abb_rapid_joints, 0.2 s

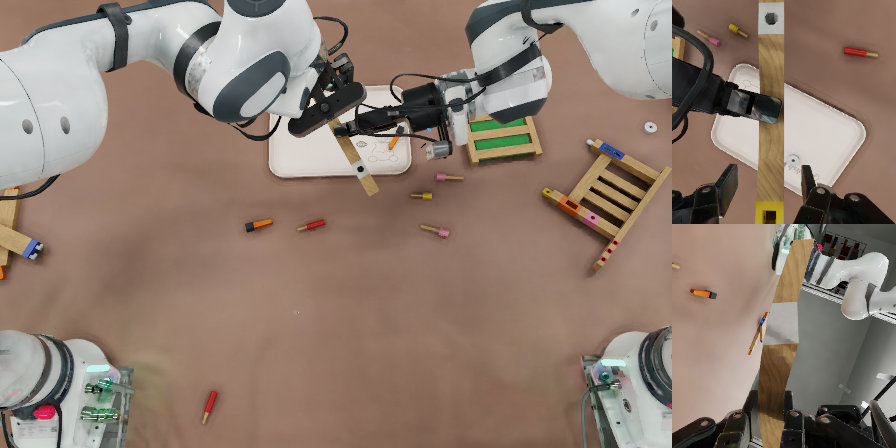R joints 15 24 19 -123 100 116 99, 395 10 224, -20 97 -15, -42 5 91, 22. L joints -83 11 35 -116 -5 142 107, 434 45 255, 22 -16 -96, -42 88 -24, 53. Camera -82 7 1034, 35 2 -94, -1 -100 -2
T_ROB_R: MoveAbsJ [15.5,23.8,18.9,-122.6,99.8,116.0,99.2], vmax, fine, tool0;
T_ROB_R: g_MoveTo 21.6;
T_ROB_L: MoveAbsJ [-83.4,11.4,34.8,-116.2,-4.5,141.7,107.0], vmax, fine, tool0;
T_ROB_L: g_MoveTo 52.8;

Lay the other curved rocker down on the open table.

T_ROB_R: g_MoveTo 0.1;
T_ROB_L: MoveAbsJ [-83.1,11.3,34.4,-116.3,-4.5,141.8,107.0], vmax, fine, tool0;
T_ROB_L: g_MoveTo 53.1;
